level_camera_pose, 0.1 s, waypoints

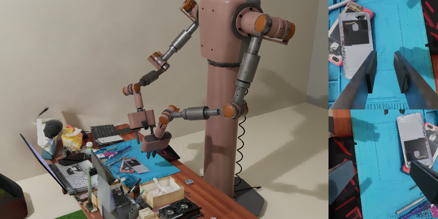R -101 858 1864, 18 91 -38, -90 0 -43, 78. L -69 890 1746, -24 86 45, 88 0 47, 23. Camera 964, 0 34 94, 100 0 0
R475714716518591462410500457078 L483722686476586545588500547023

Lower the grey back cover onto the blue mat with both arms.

R475714716518590462410500457078 L483722686476586545588500547022
